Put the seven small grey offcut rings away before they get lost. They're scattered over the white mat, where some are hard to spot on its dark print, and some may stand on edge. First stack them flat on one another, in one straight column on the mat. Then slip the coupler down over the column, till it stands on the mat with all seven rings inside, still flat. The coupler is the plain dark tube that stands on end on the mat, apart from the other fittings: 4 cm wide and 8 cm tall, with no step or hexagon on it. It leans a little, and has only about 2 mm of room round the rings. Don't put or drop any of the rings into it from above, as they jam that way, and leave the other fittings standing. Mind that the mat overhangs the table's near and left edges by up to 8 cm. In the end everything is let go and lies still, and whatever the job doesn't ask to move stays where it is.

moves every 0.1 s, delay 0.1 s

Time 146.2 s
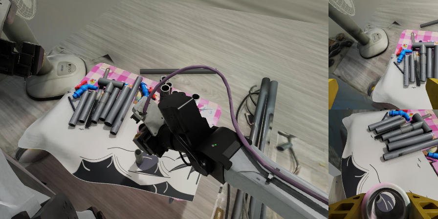C556 R486625317436561546557499582039 L420575341483559579594534495095

R488513502498499502500
R487514501498498502500
R487513501497498502500
R489511502497499502500
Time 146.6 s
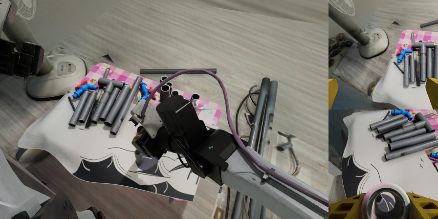C556 R485628317435561545556499583039 L420575341483559579594534495095

R490509503498499502500
R491507502498499502500
R492507502498499502500
R492507502497499502500
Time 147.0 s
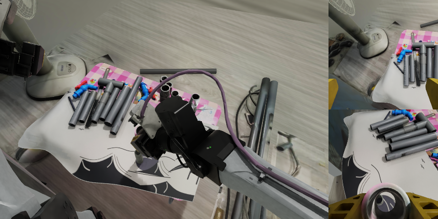C556 R484628317435561545556499583039 L420575341483559579594534495095

R492508502497499502500
R492508502497499501500
R493508502
R493508502
